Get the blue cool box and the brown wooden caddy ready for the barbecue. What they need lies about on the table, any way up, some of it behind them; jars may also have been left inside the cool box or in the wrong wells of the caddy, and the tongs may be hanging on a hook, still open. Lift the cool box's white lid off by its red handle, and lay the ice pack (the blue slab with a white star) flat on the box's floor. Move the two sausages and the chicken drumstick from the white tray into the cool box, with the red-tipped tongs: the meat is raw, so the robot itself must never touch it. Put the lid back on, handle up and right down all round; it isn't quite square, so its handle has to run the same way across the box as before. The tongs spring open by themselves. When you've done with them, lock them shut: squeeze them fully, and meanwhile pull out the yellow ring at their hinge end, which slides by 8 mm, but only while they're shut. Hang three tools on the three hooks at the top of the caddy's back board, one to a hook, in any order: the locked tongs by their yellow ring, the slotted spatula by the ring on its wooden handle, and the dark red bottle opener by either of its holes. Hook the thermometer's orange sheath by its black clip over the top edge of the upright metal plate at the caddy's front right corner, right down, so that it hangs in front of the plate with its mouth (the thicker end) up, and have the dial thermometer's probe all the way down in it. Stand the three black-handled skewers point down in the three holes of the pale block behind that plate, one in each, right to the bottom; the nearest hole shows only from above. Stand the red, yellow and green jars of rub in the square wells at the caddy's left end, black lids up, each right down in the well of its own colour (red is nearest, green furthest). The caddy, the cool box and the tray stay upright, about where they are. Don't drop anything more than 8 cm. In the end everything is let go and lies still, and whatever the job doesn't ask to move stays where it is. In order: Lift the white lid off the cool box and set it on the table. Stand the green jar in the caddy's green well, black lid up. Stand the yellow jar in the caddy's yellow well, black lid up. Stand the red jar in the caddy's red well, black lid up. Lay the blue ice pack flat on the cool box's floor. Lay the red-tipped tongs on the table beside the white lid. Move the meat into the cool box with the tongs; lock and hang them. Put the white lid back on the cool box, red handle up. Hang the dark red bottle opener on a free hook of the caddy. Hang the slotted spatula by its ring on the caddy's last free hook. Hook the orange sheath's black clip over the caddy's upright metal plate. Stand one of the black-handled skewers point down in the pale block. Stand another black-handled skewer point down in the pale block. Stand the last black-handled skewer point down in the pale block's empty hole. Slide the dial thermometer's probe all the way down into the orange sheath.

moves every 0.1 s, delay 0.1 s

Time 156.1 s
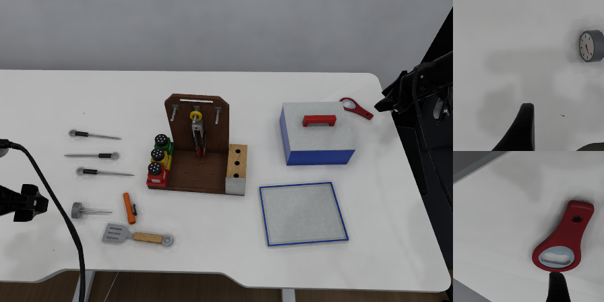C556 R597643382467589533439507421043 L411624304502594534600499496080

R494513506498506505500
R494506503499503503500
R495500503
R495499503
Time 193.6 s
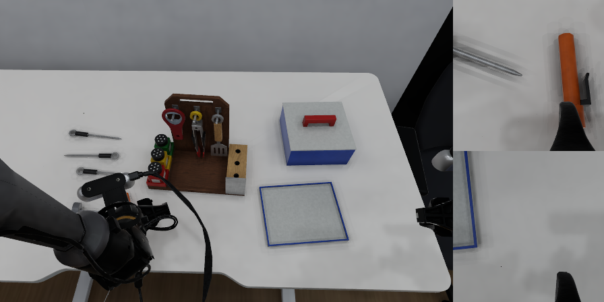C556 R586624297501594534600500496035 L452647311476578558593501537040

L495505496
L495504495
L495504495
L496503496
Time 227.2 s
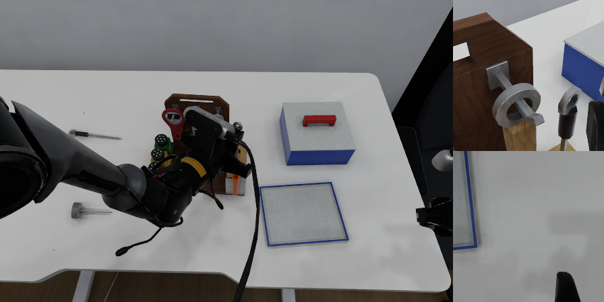C556 R586624297501594534600500496036 L506624342553532578583500444010

L500507500
L500507500
L500507501
L500505501
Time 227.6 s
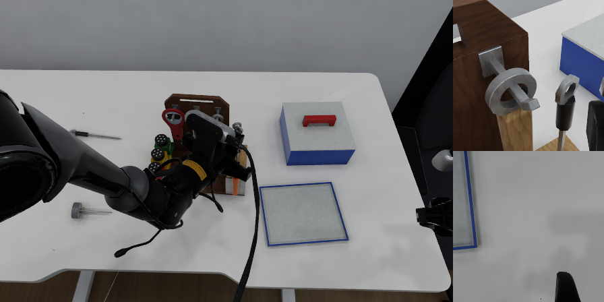C556 R586624297501594534600500496036 L506627342554533578582500443010

L500502501
hold
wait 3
L501506501501500500491
L502512500
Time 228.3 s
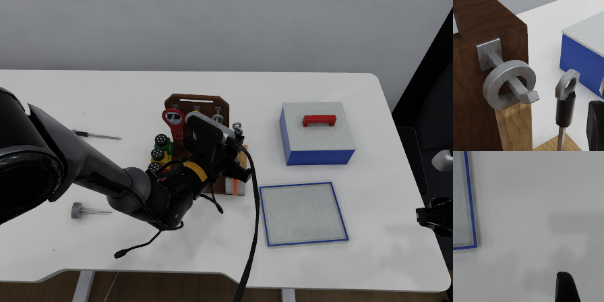C556 R586624297501594534600500496036 L506628342554533578582500443010

L501515500
L499515501
L500509501
L499504501
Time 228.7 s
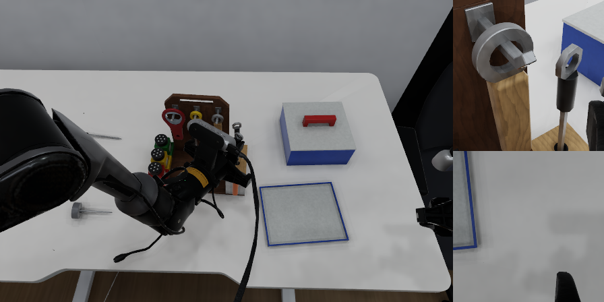C556 R586624297501594534600500496036 L506632342554532578582501443010

L499500501501500500518
L499500501500500500518
L499500501500500500512
L498501501
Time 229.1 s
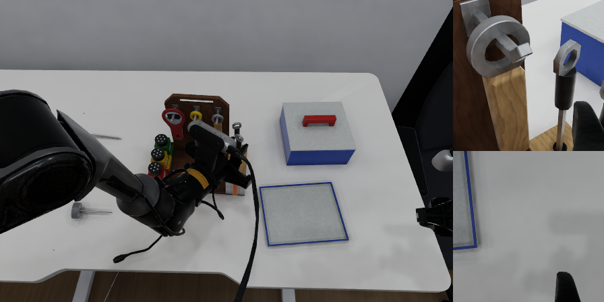C556 R586624297501594534600500496036 L507633342554532578582501443026

L498501501
hold
hold
hold
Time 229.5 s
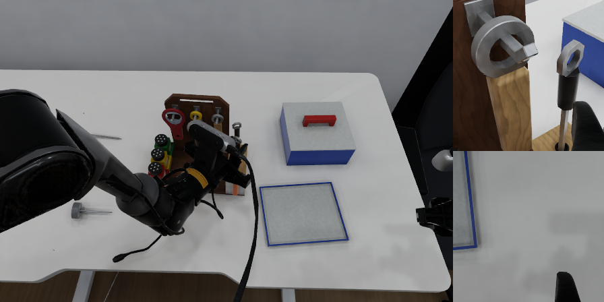C556 R586624297501594534600500496036 L506633342554532578582501443026

hold
hold
hold
L495497490
L490494480
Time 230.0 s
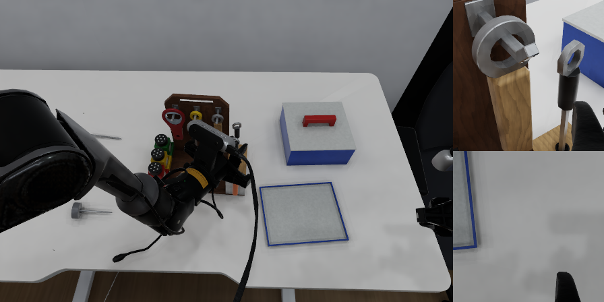C556 R586624297501594534600500496036 L506633342554532578582501443026

L471489480495496499500
L456484485492492497500
L438491498485484495500
L426503508479478494500
